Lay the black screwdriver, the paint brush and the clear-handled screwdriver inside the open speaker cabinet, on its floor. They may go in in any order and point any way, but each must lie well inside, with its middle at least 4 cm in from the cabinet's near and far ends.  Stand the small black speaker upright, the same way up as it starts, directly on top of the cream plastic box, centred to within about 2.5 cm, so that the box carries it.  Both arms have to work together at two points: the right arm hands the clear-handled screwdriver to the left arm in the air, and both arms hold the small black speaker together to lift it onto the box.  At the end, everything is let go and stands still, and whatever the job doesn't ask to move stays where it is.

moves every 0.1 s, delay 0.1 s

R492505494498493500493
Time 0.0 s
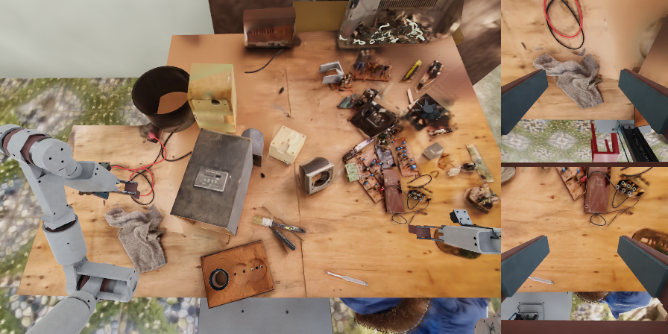C568 R612663263500597524600500499078e633658202 L407659285500600498600500500079e402646233

R484511487496486500493
R476517480494479499482
R470522475493474499486
R468524473492471498478
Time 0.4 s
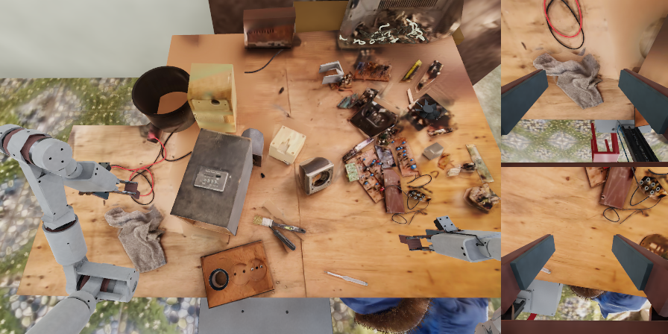C568 R602669257495599516596500528060e632659199 L407659285500600498600500500079e402646233

R467524471492470498486
R468523471493470497481
R469522470494470497489
R470521470496470497493
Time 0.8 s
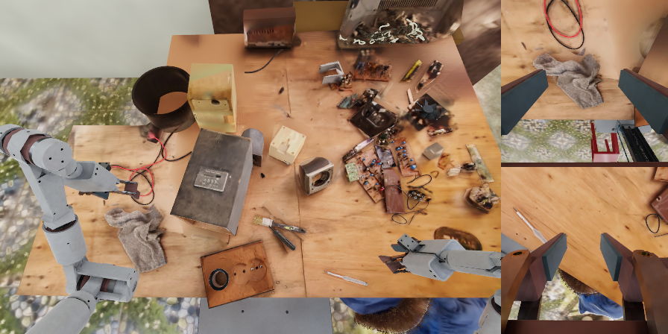C568 R589679245495600505573500568036e632661196 L407659285500600498600500500079e402646233

R471520469497470496500
R474519470497472496500e502501498
R476518473498475497500e502501498
R484517480499482498500
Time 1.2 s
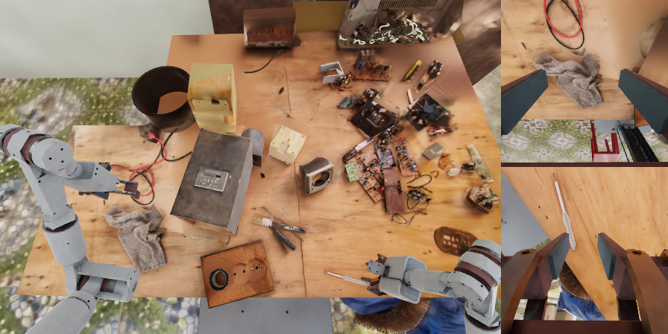C568 R575688232499600501536500593035e632662193 L407659285500600498600500500079e402646233

R489517484499487498500
R495510491499494499500
R499503497
hold
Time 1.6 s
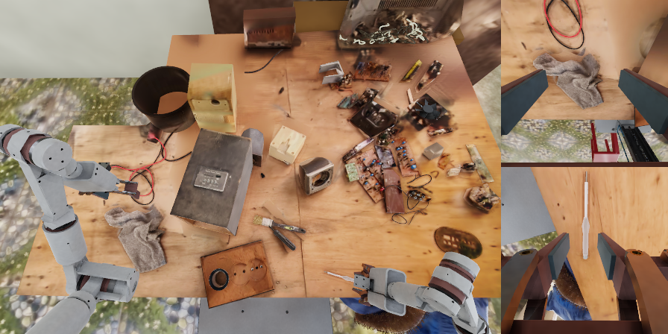C568 R573691228500600500527500596035e632663192 L407659285500600498600500500079e402647233

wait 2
R501510500 L496509491500497506495
R502520500 L492518481500494512495
R504523499 L490530468500491519486
R504523499 L489537460500489524488
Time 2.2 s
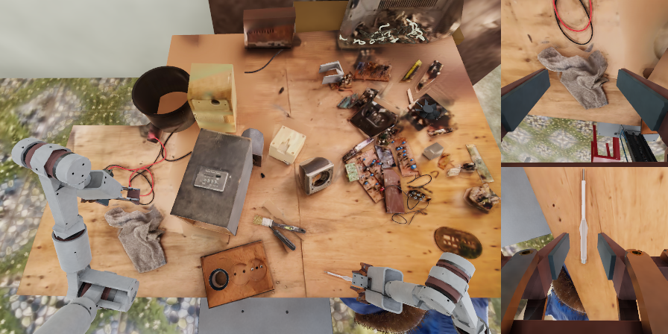C568 R573698229499600501527499596035e635663188 L403668276478598498597522512068e401654223

R502519499499500500490 L497542454502489525476
R502514498499500499490 L504543452505490525483
R501507499500500499481 L524537460511496520475
R500503499500500500487 L542530470517502516485e517523449
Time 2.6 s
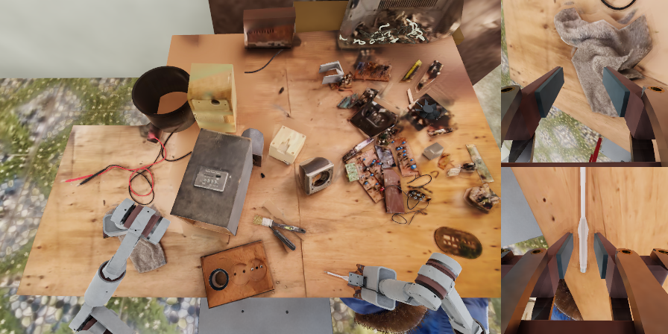C568 R574703229499600501527500596017e637663185 L407683259447584508582549530038e401664204

R500501500500500500488 L553517487521510509491e517517458
R500500500500500500495 L560506500523516504500
R500500500 L556499503521517500500
L552496504519518498500e504507470
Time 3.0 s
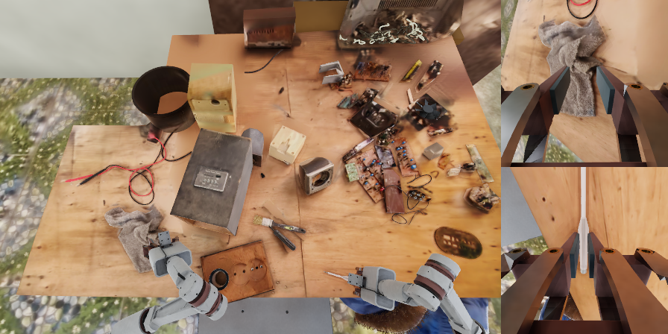C568 R574703229499600501527500596010e636663185 L429685259448575541585543529033e406669188

R495491500500505500500 L550495500517518497500e518511437
R490482501500510500500 L551496493515517496500
R480481502500518501500 L552497485513517494500
R475483502500524500500 L553496482513518494500e514493407
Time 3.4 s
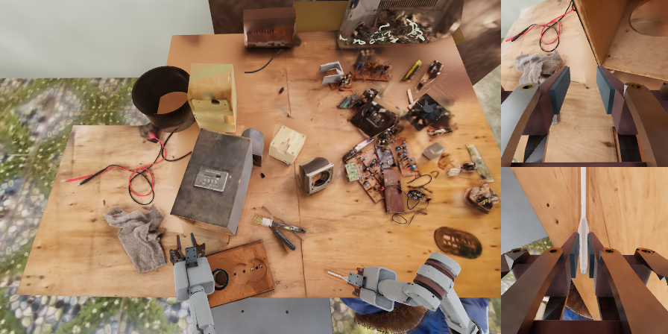C568 R571698229501600499542500591010e629664187 L451681259468562571594532514033e409671164

R471485502500526500500 L552498475510517493500e508485410
R469486502501527501500 L550499472508516493500
R468488501501528501500 L552498468508517492500
R469489501500528501500 L553497466508518491500e487476443
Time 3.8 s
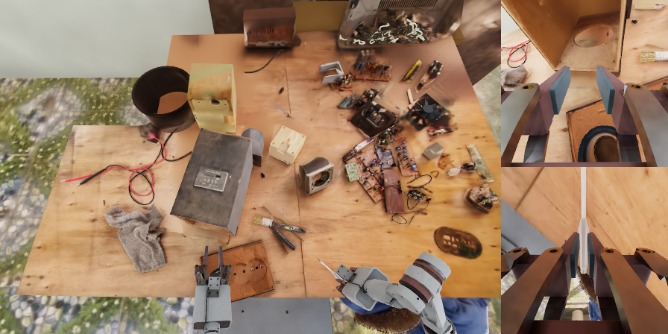C568 R559692230501600501576499565010e611668190 L474678250496551586598519493033e409665133

R470488501500527501500 L551501461505518492500e487475449
R470488501500527501500 L550500460504517493500
R470487501500527501500 L549499459503516492500
R470486500500527501500 L549499459503516492500e488483475
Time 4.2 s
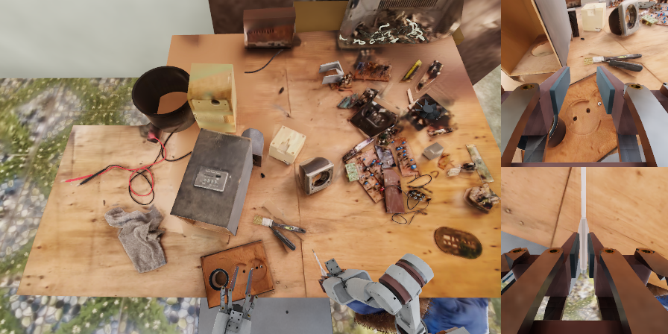C568 R546686231500600501597499523010e590667189 L499676231528542586594507466033e403656117

R469486500500528501500 L543500461502514494500e492484478
R469486500500528501500 L537501465501513495500
R470485500500527501500 L528500473500510496500
R471485500500527500500e467490504 L521500479500507497500e502488484
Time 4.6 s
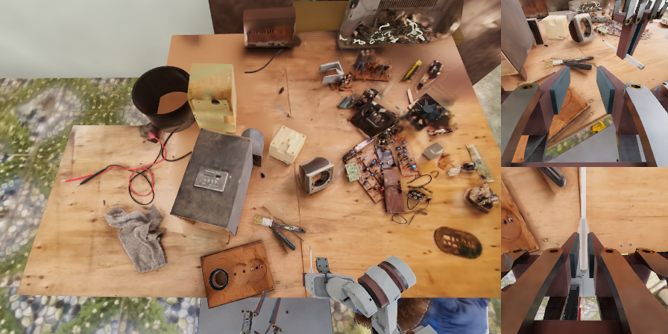C568 R534681232500600501598500479010e574665189 L513676217546538580587501450033e400652111

R474487501500524500500e474490507 L511500489500503498500e508485479
R477488502500521501500 L501502497
R482491500500516501500
R486493499500512500500 Le512485481
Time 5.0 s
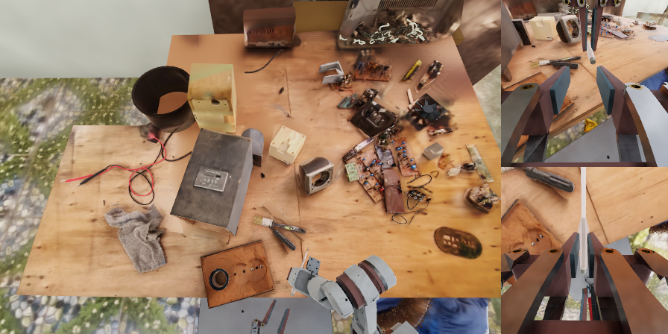C568 R526677232500600501589501454010e565662190 L515677215547538580586500449033e401649106

R493497500500506500500e499498508 Le512485481
R497499500e506500509 L498503500
R502500502
hold
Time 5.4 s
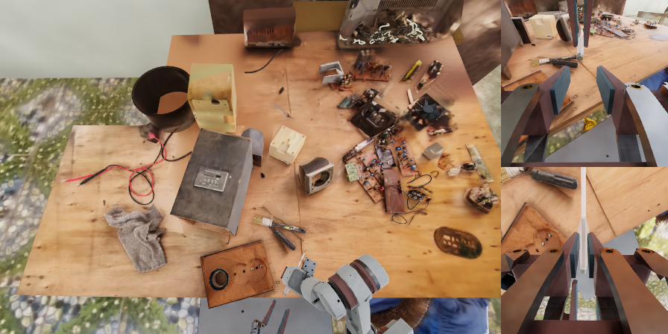C568 R524675232499600501586501449010e563661191 L515677215547538580586499449033e403646103

hold
hold
hold
hold
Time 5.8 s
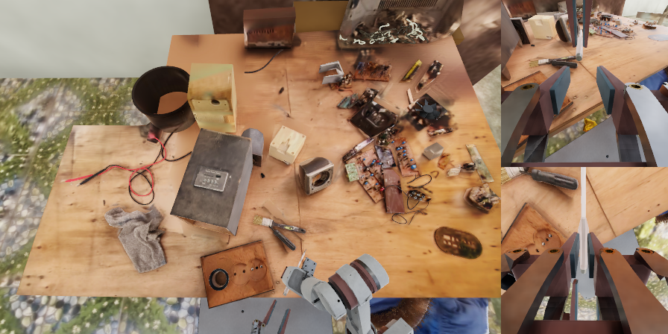C568 R524675232499600501586501449010e563661191 L515677215547538579586499449033e404646103

hold
hold
L504500508
L507500517
L508499520500500500492e530495493
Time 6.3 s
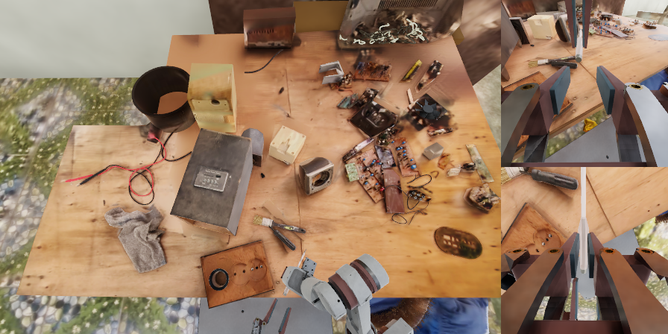C568 R524675232499600501586501449010e563661191 L517677218547538579586499449033e408646102

L509499519500500500492e533491489
L506501514499499500481
L505500511500500500486
L503500506500500500488e514493494
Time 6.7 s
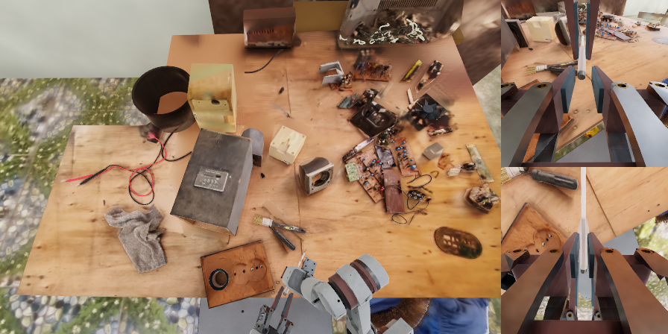C568 R524675232499600501586501449010e563661191 L519677224547538579586500449012e417644100

L501499503e514489490
hold
hold
hold
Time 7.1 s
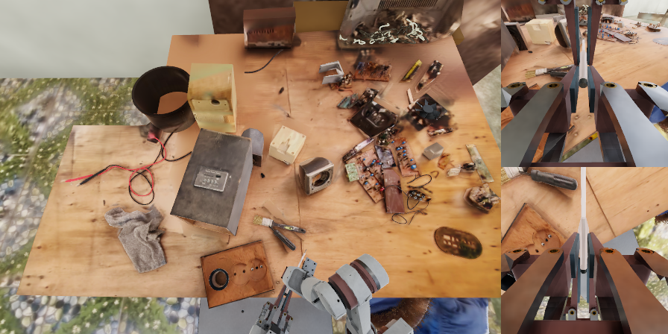C568 R524675232499600501586501449010e563661191 L520676226547538580586500449010e420643099

hold
R500500500500500500515
R500500500500500500515
R500500500500500500511
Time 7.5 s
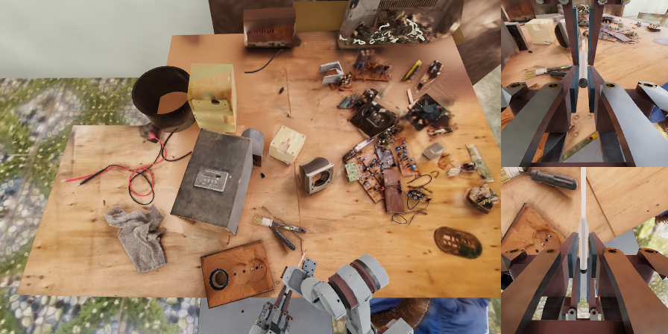C568 R524675232499600501586501449022e564661192 L520676226547538580586500449010e420643099

R500499500e509500512 Le507493494
R500489500e506496521 Le508492493
R502480501
R499478501
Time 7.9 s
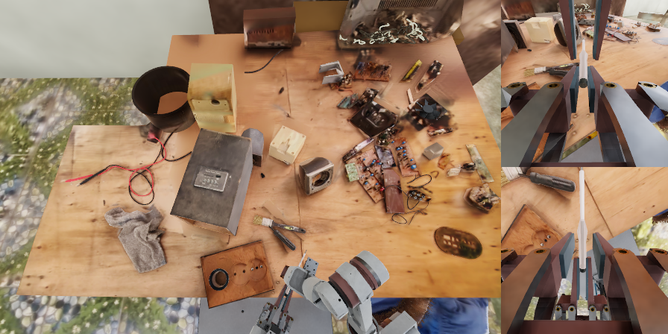C568 R525672232501600500586500449023e565660196 L520677225547538579586499449010e422641097

R498481501
R499485500e501492520 L486499498500497500500
R499487500e504493521 L472497497500493501500e495483484
R496501508500491499500 L455496495500489502500e485482483
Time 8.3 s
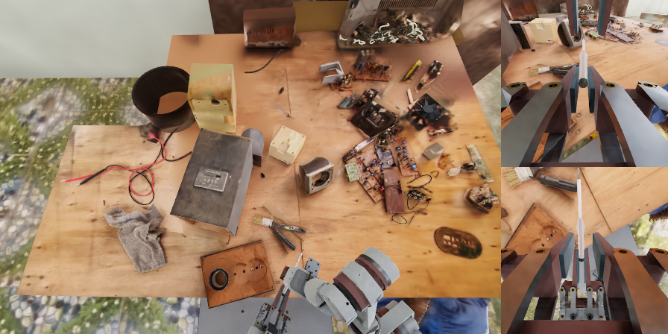C568 R523665233499600500587501452023e564656204 L512676225541538583590500456010e417639095

R493515516500482498500 L444495494501486501500
R493521520500476495500 L439496496503484500500
R493522521500472494500 L438497498503484500500
R494520521500471494505e521491532 L441499504504485500500
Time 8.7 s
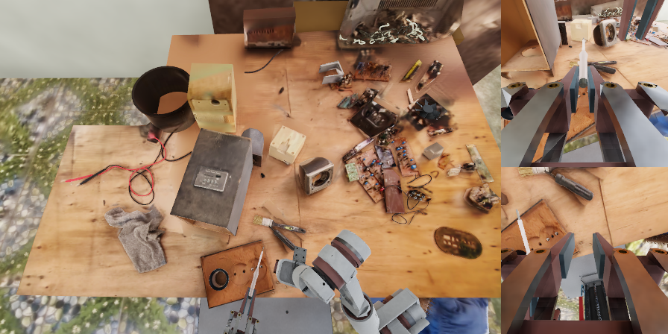C568 R520673241505600502599495488024e569654212 L485674225519535592598501479010e407636093

R495517521500471494505e520489533 L442500510505485499500
R497515522501471493510 L449504524505488500500e480516517
R497514520501472493508 L456508536505491500500e486524524
R497514521501472494512 L470510549503496500500
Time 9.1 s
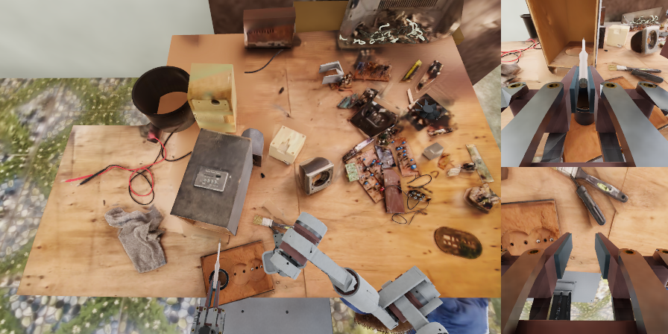C568 R517680250512599508594486532034e575650222 L465677237504529596600500495010e400642100

R496514521501471494508 L481514557
R496515521502472494507 L490513559500503500500e499534542
R496516521502473495500 L497512557499505500500e494535548
R498517516501479496500 L505510552498507500500
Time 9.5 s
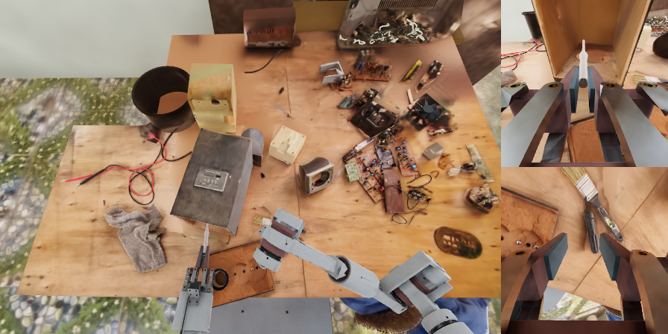C568 R515686258514598516573479565041e578647228 L462682258508530595600500492010e400653113

R499518511501485497500 L507510548497507500500
R500511505500493498500 L507509541497506500500
R502503500 L507507535498506500500e485518545
R501500499 L508507529498506500500e481514543
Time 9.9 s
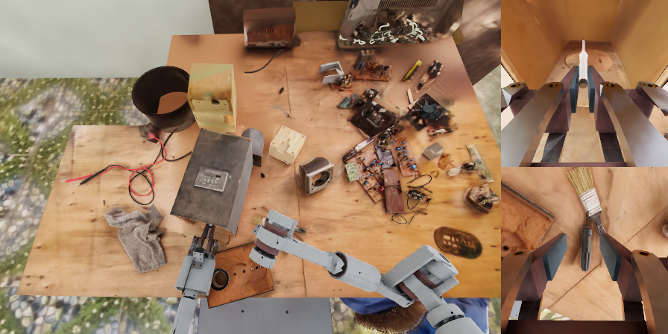C568 R514690261515597519562475575041e580646230 L465688276518536592598499481010e397663132

R501500498 L507508525498505500500
R502500498e499504495 L506509517498503500500
R502501498e499504494 L504510511499503500500
R500501498 L502506505
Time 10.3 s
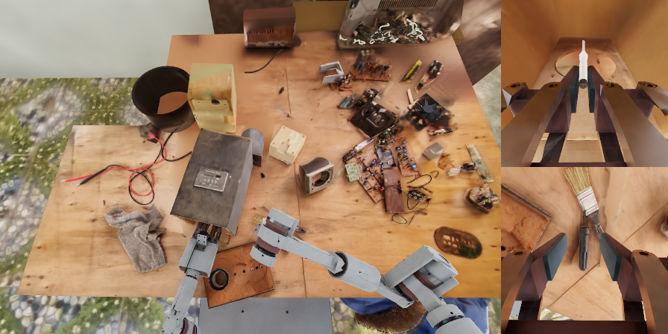C568 R515691261516597519563476574041e580646230 L468691282522538590597499476010e394666142

hold
hold
hold
hold
R505507501500505500500 L500499500500500500510
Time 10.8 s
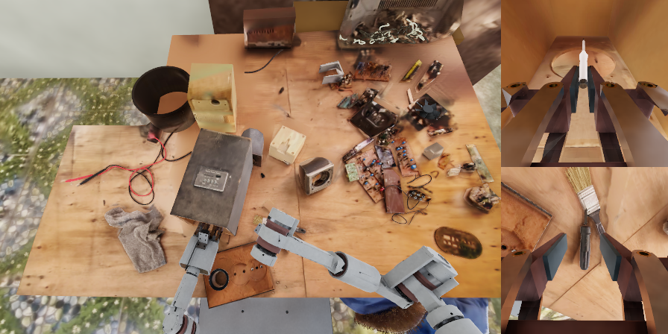C568 R515690261515597519563476574041e581647229 L468691283523537590597499475010e393666143

R509514502500509500500 L500499500500500500510
R508521503500506500500 L500499500500500500508
R506525504
R505521503500501500492 L497493490500498500500
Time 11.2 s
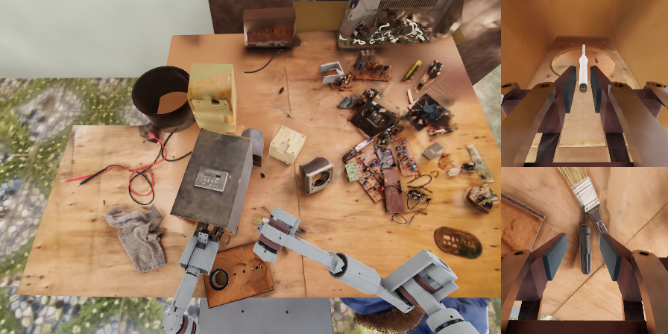C568 R517699262516597517569476569041e583649227 L467691283522538590597499476018e393665140

R505516502500500500492 L494487480500497499500
R502509501500500500461 L494484467501497497500e498488465
R501503500500500500466e497504493 L493483459502496496500e498482455
R500500500500500500479e496504494 L495484452502497496500
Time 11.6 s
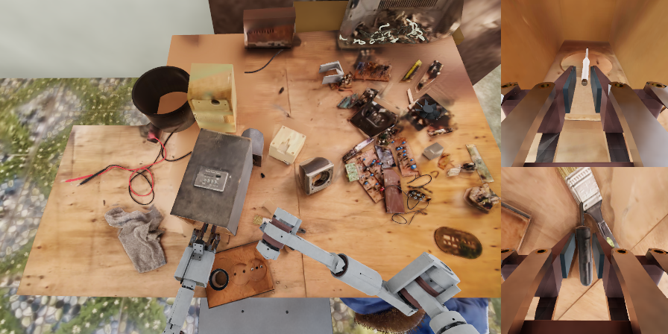C568 R518702263516597518569476568018e584651225 L464685272519535592598497481018e392660130

R500501499499500500484 L497484448503499497500
R500501500499500500484 L502486445504502498500
R500501500500500500484 L505488444504504499500
R500489496500504500490 L511490443505507500500e452472488
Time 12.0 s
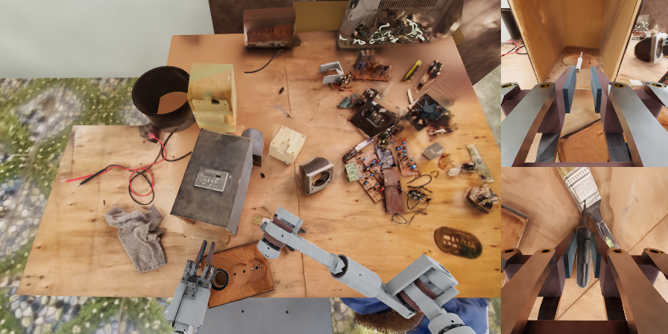C568 R519702263517597517570476567018e583651224 L465676246523527594597493478018e383648113

R500477492500507501490 L517490442506510501500e444477504
R499471484500515503490 L523490444505513501507
R499469477499523505490 L527492446505514501507
R498474473499525506490 L533496449503513502511
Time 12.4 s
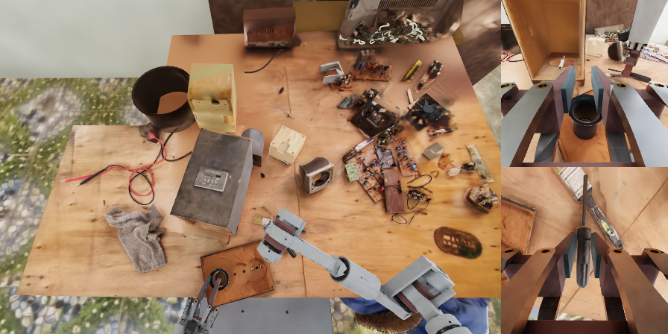C568 R520692257517598513584479551018e580652222 L473672226537519591593496463023e370641112

R498478472499526506490 L538499452501513503508
R497483471499526505490 L543501461498510504511
R497486472499527505490 L548505468495508505507
R497488472499527506490 L544507481492503504507
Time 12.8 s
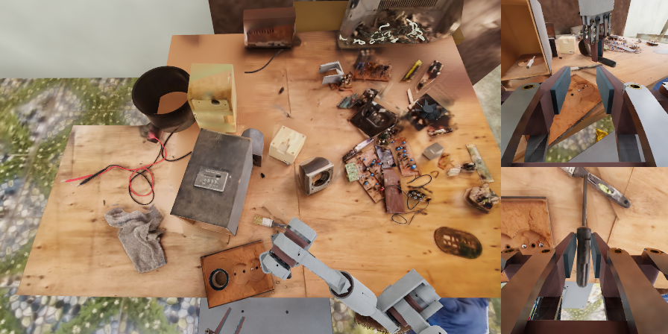C568 R519684245514599506598486512018e573655214 L491673209550524583585501448035e373637107

R496490472498526506490e491508479 L537508491490500504500
R496492472498526506490e493507479 L527506498492498503500
R497493474499525506490 L518505501494497502500e551481469
R497493476499523506490 L509503501496498501500e532484479
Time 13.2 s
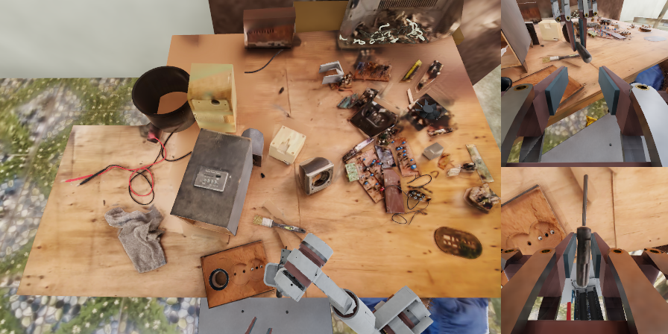C568 R518680234506600501596494473018e569658205 L504676206548536580585500448038e391633094

R498493479499520505490
R498494484500515504490
R498495488500511503490e501503494
R499498494500506501490e503501501
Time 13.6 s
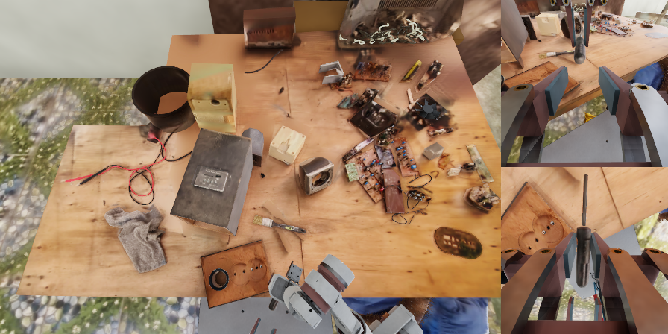C568 R516677226499600500586500450018e567660197 L505677205548538579586499449038e397630089

Le504496496
Le504496496
hold
hold
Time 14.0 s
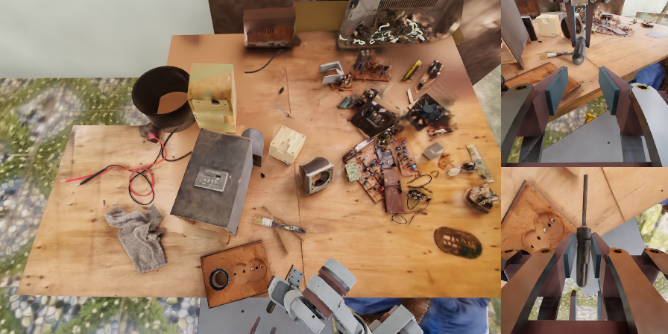C568 R516677226499600500586501449018e567660197 L505677206548538579586500449038e399630089

hold
L505500508
L509500516
L510499520
L510500520
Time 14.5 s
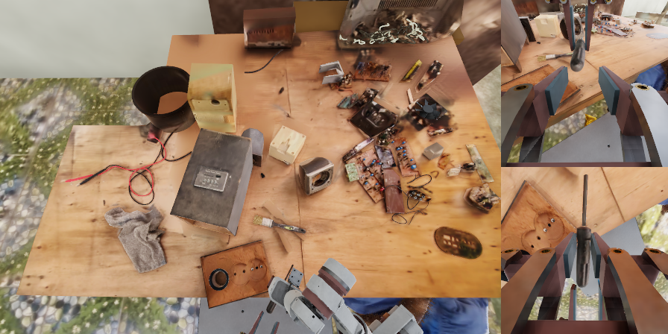C568 R516677226499600500586501449018e567660197 L508677211548538579586499449038e406630088

L507500516500499500485
L505500512500499500485
L503500506500500500467
L501500502500500500477
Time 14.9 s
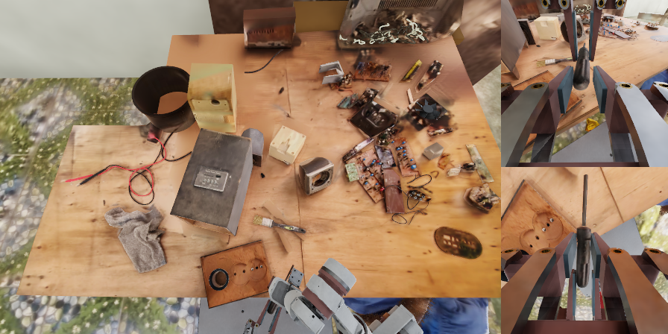C568 R517677226500600500586500449018e567660197 L510676216547538580586500449019e414630088

L500500501500500500482
L500500500500500500482
L500500500500500500482
hold
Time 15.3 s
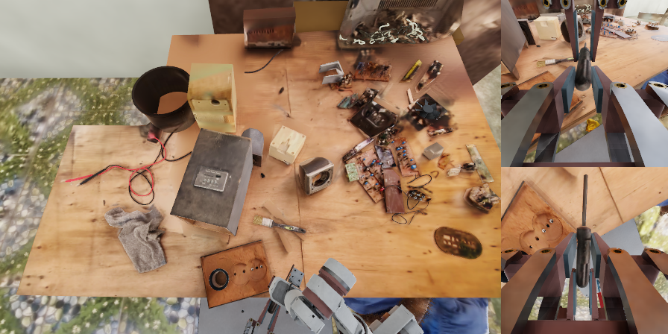C568 R517677226500600500586500449018e567660197 L510677216547538580586500449019e415630088

R500499500500500500517
R500499500500500500517
R500499500500500500515
Re506499508
R500489504500493500500e504493522
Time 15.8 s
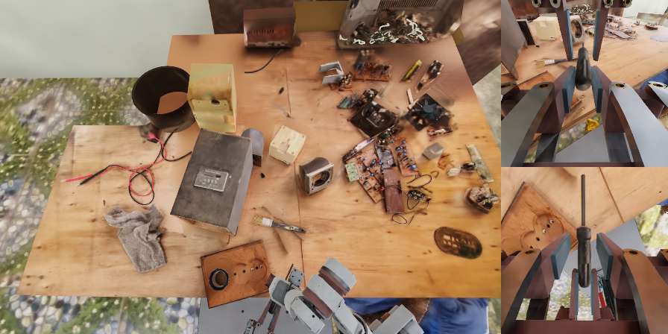C568 R516676226499600500586501448033e567659200 L511676216547537580586500449019e415630088

R501478510500486500500
R501482518500478500500
R501490523500471500500
R501498525500470500500 L488498502501498499490
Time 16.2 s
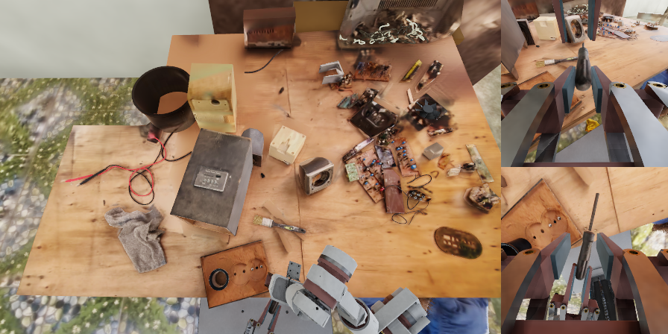C568 R516670233499600499599501484033e571654213 L510677216547538580586499450019e411631088

R502503526500470500500 L475496504501496498490
R503507526500470499500e525487534 L462496504501494498490e460506508
R504509526500470499500e526486533 L450495507501491497490
R505511528501470499505 L446498510502490497490
